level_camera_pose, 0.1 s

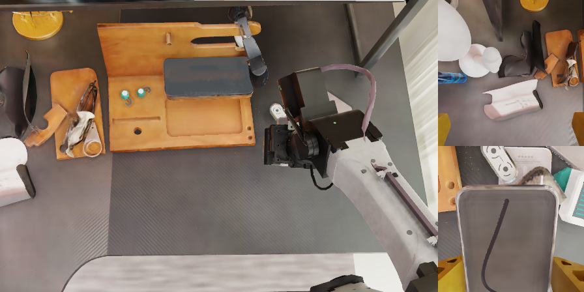R 220 773 279, 10 95 29, 100 -9 -2, 59. L -335 556 260, -2 88 47, 100 -1 6, 94. Camera 870, 11 94 34, 99 -11 0
R555693320510595529600491498059 L416639315498588547600499506094

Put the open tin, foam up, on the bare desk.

R539694312509596527600492496053
